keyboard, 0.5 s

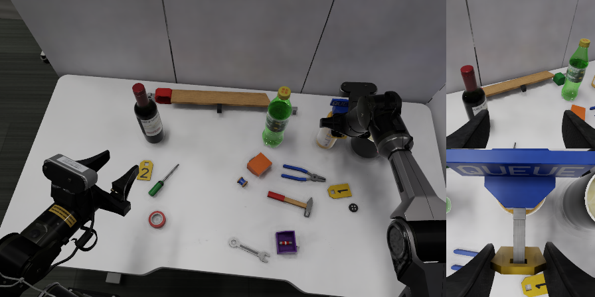R 298 760 447, 3 93 36, 100 0 -8, 37. L -192 595 272, 44 34 83, 89 -1 -46, 59. Camera 938, 0 89 46, 100 0 0

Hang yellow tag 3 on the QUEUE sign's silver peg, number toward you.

R> d1 w6 x11
